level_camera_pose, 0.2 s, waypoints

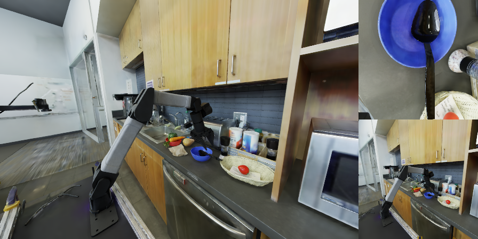R 153 261 565, 29 94 16, 87 -33 37, 43. Camera 397, -1 19 98, 100 3 0
R538565391529594516587467537043

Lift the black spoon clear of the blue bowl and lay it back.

R536564389528595515587469538042
